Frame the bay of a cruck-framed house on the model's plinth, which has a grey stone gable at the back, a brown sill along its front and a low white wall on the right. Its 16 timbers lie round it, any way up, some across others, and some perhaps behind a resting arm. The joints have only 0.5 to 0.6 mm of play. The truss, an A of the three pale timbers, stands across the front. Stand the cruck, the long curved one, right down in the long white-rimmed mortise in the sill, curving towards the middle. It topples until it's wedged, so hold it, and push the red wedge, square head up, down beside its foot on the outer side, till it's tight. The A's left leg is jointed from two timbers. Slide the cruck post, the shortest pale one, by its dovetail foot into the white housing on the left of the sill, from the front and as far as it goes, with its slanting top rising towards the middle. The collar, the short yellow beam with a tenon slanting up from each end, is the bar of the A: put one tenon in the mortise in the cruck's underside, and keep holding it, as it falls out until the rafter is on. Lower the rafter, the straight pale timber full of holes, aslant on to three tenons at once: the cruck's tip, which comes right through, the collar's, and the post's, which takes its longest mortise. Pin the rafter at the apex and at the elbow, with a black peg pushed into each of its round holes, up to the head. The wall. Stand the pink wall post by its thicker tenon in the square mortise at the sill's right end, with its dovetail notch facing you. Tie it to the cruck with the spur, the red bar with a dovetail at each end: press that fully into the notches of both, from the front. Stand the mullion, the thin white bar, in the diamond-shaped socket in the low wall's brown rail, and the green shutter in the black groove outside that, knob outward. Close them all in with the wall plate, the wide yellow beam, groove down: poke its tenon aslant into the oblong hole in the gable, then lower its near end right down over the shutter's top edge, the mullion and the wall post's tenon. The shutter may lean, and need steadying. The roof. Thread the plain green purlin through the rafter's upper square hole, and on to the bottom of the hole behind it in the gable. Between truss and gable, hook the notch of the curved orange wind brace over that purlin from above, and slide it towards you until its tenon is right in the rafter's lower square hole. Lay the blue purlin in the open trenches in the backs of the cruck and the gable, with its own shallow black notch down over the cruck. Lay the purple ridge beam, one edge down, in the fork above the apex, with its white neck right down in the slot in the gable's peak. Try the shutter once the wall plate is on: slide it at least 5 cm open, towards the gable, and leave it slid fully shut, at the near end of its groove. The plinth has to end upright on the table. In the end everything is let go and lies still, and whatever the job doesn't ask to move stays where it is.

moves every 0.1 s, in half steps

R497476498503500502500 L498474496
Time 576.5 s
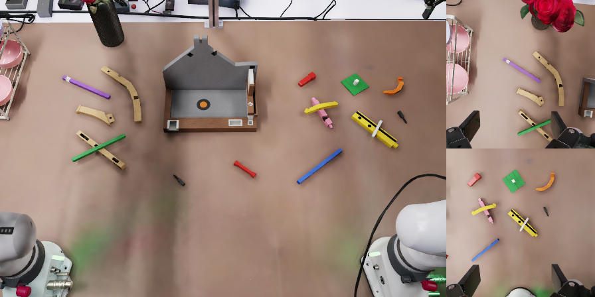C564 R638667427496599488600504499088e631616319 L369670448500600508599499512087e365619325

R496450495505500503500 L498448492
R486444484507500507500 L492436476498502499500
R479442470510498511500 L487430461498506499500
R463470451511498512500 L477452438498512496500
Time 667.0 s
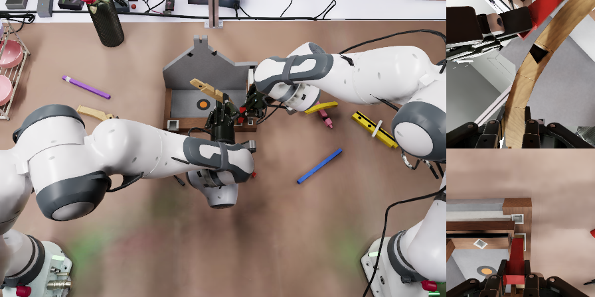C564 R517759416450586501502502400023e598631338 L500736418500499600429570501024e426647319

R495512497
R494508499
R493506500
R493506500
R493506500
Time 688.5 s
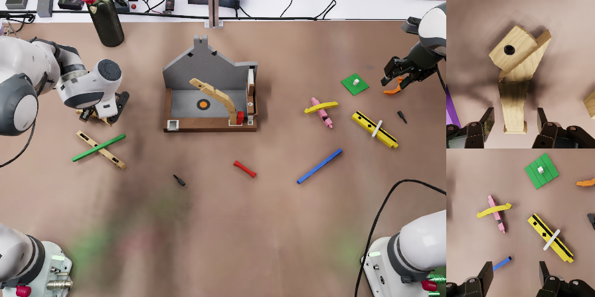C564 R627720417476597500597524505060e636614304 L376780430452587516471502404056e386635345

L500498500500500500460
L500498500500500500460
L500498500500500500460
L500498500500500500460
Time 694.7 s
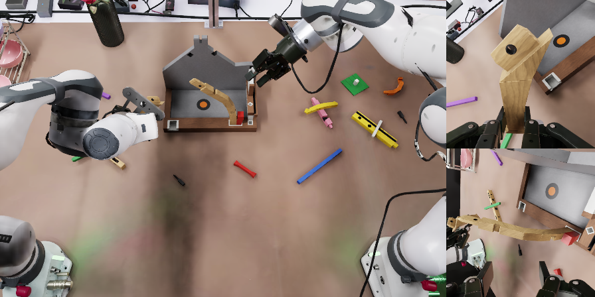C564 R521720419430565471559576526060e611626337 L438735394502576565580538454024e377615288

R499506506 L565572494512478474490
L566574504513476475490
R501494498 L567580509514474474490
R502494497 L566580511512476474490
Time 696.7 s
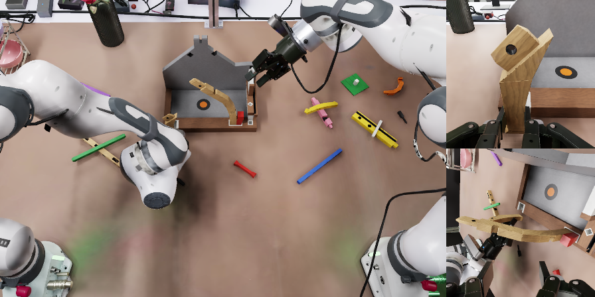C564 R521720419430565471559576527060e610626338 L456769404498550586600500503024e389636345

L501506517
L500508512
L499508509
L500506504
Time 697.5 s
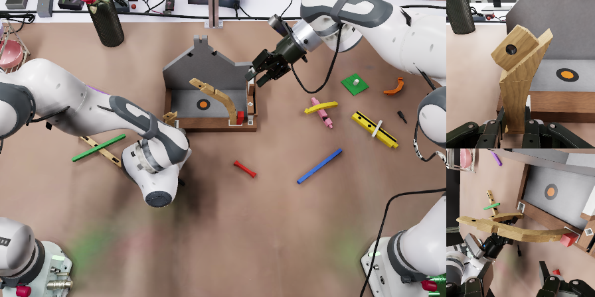C564 R521720419430565471559576527060e610626338 L456769405497550587600500504024e388637347

L499504502
hold
hold
hold
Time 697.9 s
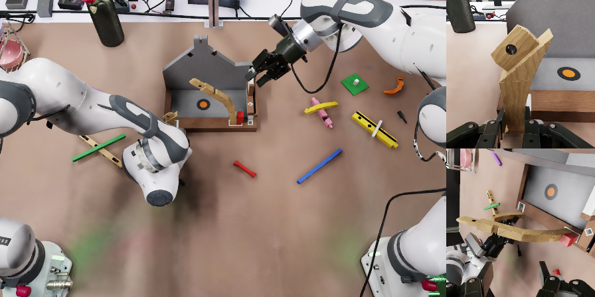C564 R521720419430565471559576527060e610626338 L456770405496550586600501504024e388638348

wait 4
L500498504
L500498507
L500498512
L500498514503502499490
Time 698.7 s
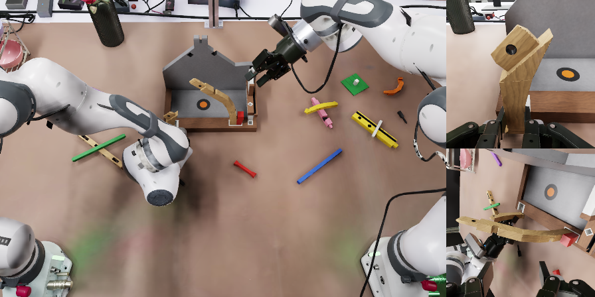C564 R521720419430565471560576526060e610626338 L456769406496550587600501504024e388638348

L499498513
L496502510e493506507
L497504505e495506508
L498504503
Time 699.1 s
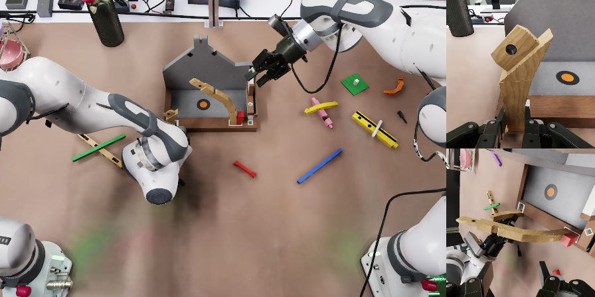C564 R521720419430565471560576526060e610626338 L456769408497549587600501503024e387638349

L498506499
L501504498
L501504498
hold
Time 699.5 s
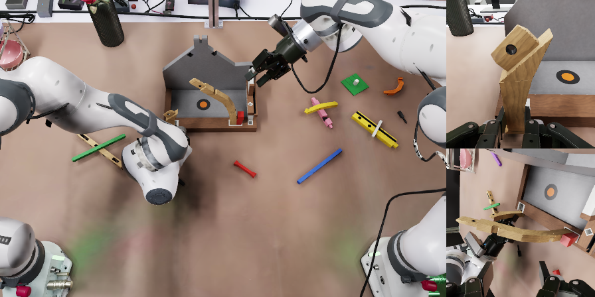C564 R521720419430565471560576526060e610626338 L456769407497549587600501503024e387639349

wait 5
L499500502
hold
hold
hold
hold
L501502503
L501502506
L500502507
L499502509
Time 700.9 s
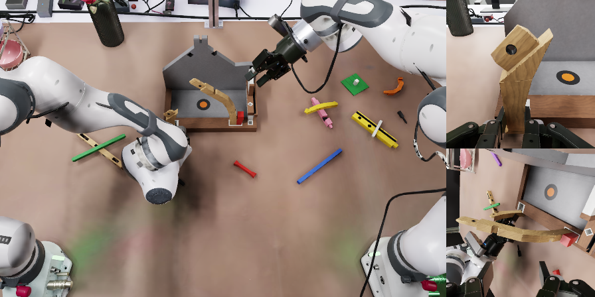C564 R521720419430565471560576526060e610626338 L456769408497549587600501503024e387639350

L500502512
L499504513e489510514
L500504512e489510514
L499504509
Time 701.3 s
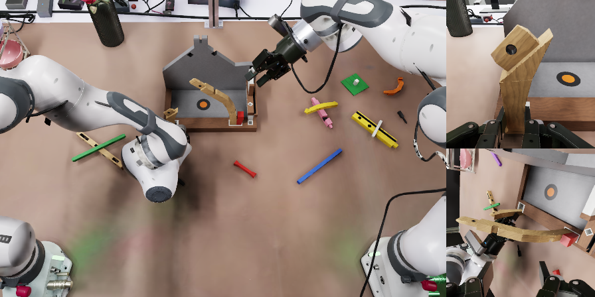C564 R521720419430565471560576526060e610626338 L456769409497549587600501503024e386639350

L499502506
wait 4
L499502502
L500502504
L500502507
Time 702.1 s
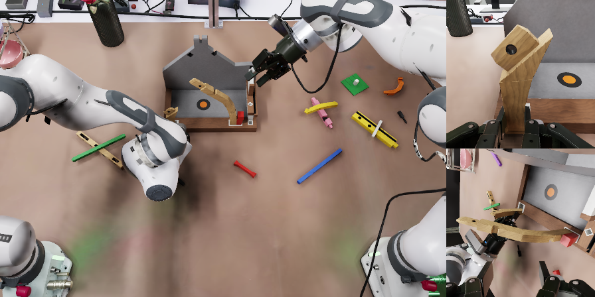C564 R521720419430565471560576526060e610626338 L456770410497549587600501503024e385640351

L498502511
L499502513
L498502518
L500502519e489510514
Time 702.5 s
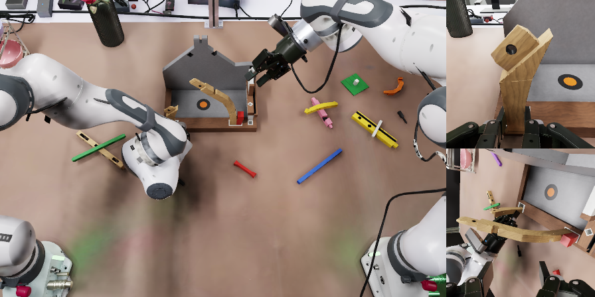C564 R521720419430565471560576526060e610626338 L456769412497549587600501503024e385641352

L499502521e486512515
L499502521
L499502521
L500502519
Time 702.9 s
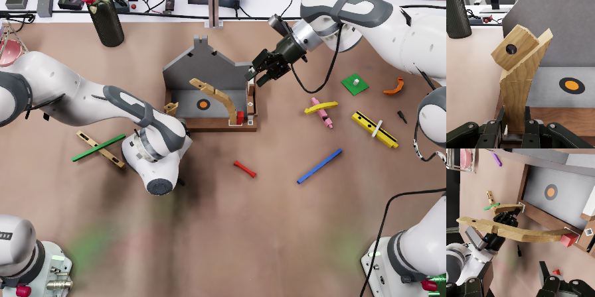C564 R521720419430565471560576526060e610626338 L456769415497549587600501503024e383642354

L499502516
L500502512
L500504507
L500502504
L500502504
L500502504
L500502504
L500502504
L500502504
L500502504
L500502504
L500502504
L500502504
L500502504
L499502502
hold
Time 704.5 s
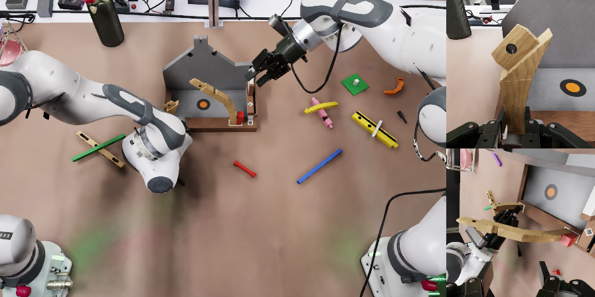C564 R521720419430565471560576526060e610626338 L456769416497549587600501503024e383643354

L500502500498500499514
L500502500498500499512
L500502500498500499512
L500502500498500499506
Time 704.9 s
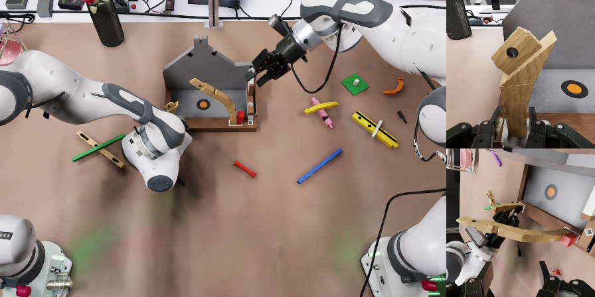C564 R521720419430565471560576526060e610626338 L455770417497549587600501504036e382643355

L501502494
L505500489
L504500490
L504498490
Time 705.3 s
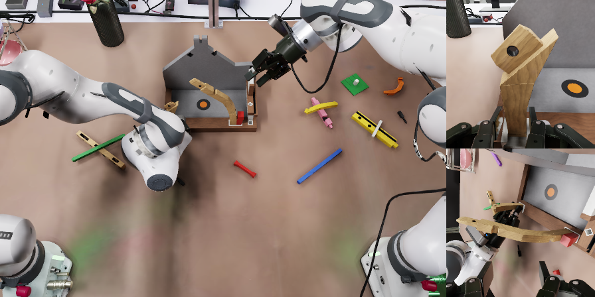C564 R521720419430565471560576526060e610626338 L456770417497550587600500503036e382643355

L503498492
L503498492
L500498493
L500494486
L497490479
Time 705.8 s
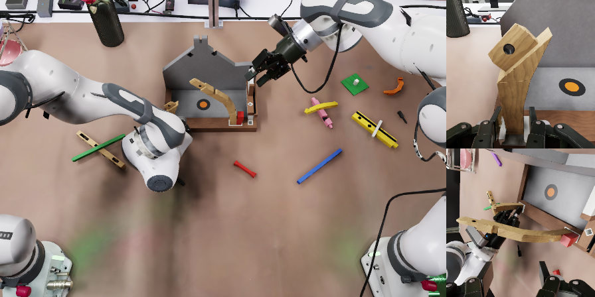C564 R521720419430565471560576526060e610626338 L457770416498550587600500502036e382643355

L496482469
L492476467
L488474471503494502500
L486470473503494502500e496478481
